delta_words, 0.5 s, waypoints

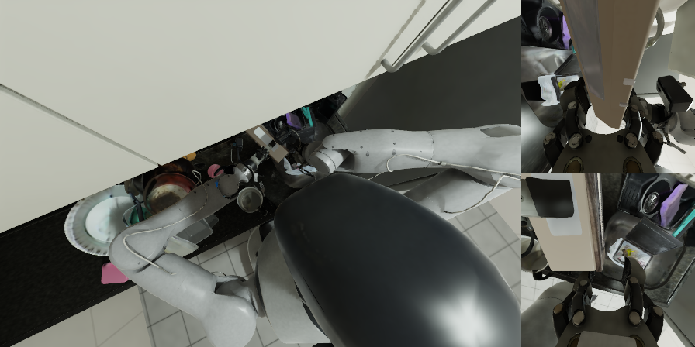R 128 643 261, -29 88 37, 70 -6 71, 51. L 40 632 289, 68 9 73, 19 -98 -5, 63. Camera 886, -1 97 26, 100 1 0

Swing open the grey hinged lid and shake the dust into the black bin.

R right 4 up 1 away 12 tipaway 0 close 1 L left 1 away 1 tipaway 0 close 41
